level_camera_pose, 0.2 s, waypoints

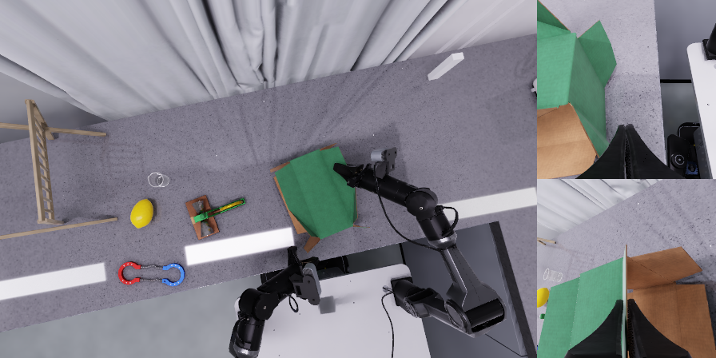R 199 699 88, -74 52 42, 66 70 28, 3. L 132 728 -178, 72 62 31, 26 17 -95, 0. Camera 867, 0 100 8, 100 0 0
R550675272426552542566570528003 L533682205572562531526517405000

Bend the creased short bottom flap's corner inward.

R550677272427555541567569528000 L533683208574564520509520402000
